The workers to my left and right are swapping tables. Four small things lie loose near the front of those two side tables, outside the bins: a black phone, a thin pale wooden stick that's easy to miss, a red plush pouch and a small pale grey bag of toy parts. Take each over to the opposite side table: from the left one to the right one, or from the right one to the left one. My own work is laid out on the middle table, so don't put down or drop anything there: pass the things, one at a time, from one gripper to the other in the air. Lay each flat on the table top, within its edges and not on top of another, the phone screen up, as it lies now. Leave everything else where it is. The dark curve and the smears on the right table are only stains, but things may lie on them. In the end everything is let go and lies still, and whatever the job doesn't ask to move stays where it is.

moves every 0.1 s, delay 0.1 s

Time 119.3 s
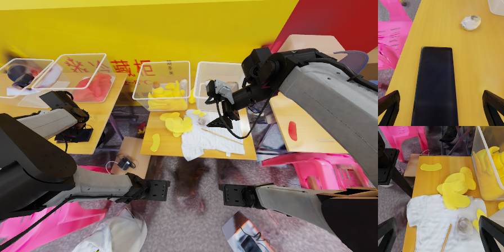C564 R516588301424564499500501600097 L357616297420559499494493600098

L494532497495501494500
L494531497496501494500
L494530497496501495500
L494526497497501495500
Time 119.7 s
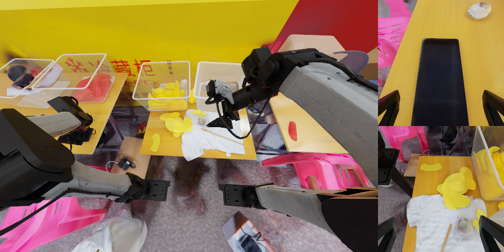C564 R516588301424564499500501600097 L355623297421561497494497600098

L495525497497501495500
L496523497497501495500
L496523497497501496500
L495523497497501496500
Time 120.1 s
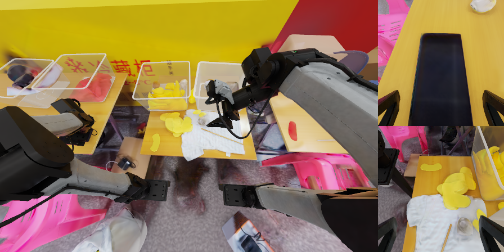C564 R516588301424564499500501600097 L355626297422563497494498600098

L496523497497501495500
L496520496497501496500
L497516497498501496500
L497514497498501497500
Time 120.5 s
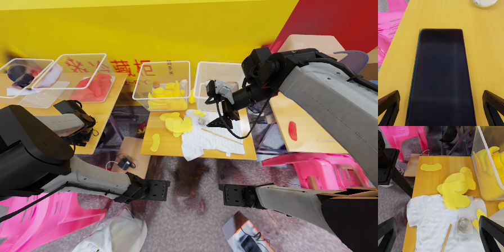C564 R516588301424564499500501600097 L355629297423563496494499600098

L497514496498501496500
L497514496498501496500
L497514497498501497500
L498512498498501497500
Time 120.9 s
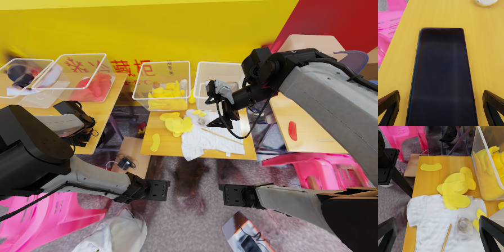C564 R516588301424564499500501600097 L354630296423564496494499600098

L499507500
L500506500
L500506500
L500506500
L500505499
L500505499
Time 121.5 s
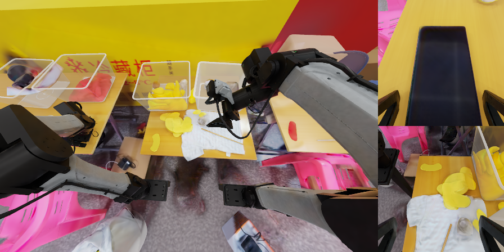C564 R516588301424564499500501600097 L354631296423564496494500600098

L501505499
L502505499
L502505499
L502505499
L502505499
L502505499499500499460
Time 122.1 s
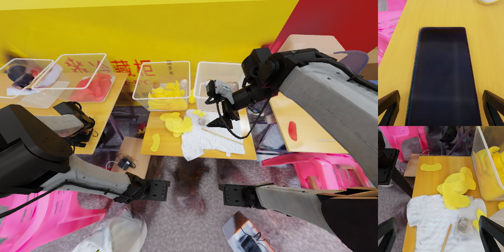C564 R516588301424564499500501600097 L353631296423564496494500600098

L502505499499500499460
L503505499499500498479
L503505500499501498481
L503504500500501499480
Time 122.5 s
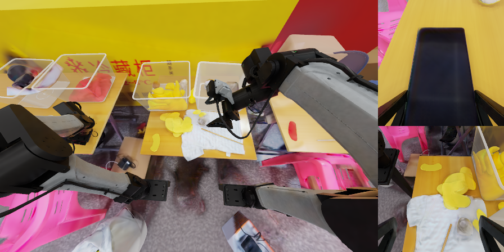C564 R516588301424564499500501600097 L353631296423564495494500600076

L503504500500501499480
L503504500
L503505499
L503504500
L503504500
L503504499
L503504500
L503504500
L503504500
L503504500
L503504500
L503504500
L503504500
L503504500
L503480500503501504490
L502457500506501509490
L504438500509502513490
L503419502511503517490
L497422504511501518490
